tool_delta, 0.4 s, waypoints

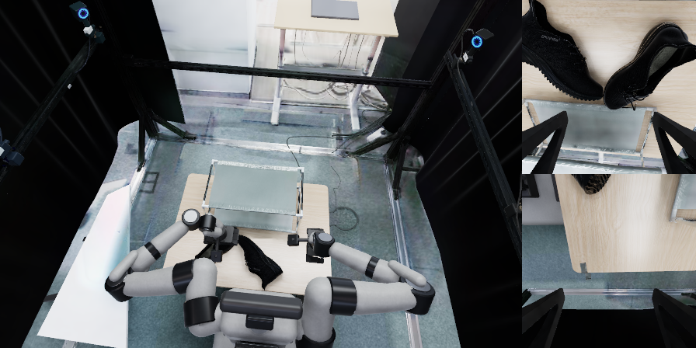R 232 1167 406, 1 100 2, 10 -2 99, 89. L -132 1180 446, 8 100 4, -99 7 8, 89. Camera 1418, 2 83 55, 100 -2 0

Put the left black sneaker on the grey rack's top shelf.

L475531548516481514500
